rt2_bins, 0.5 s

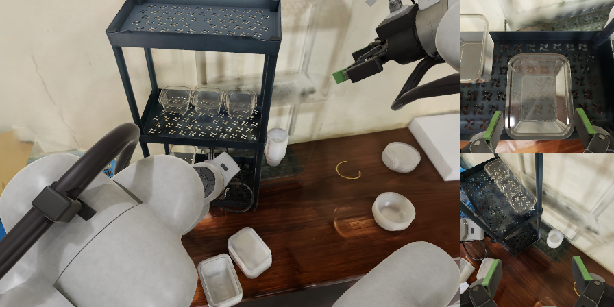R 421 -348 521, 52 48 -71, 67 -74 0, 90. L 467 -60 106, 56 -15 -81, -23 -97 2, 91. Camera -117 -2 925, 64 -12 -76, -18 -98 0

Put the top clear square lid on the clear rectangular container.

0 128 128 128 128 128 128 0 108 133 132 128 128 128 0
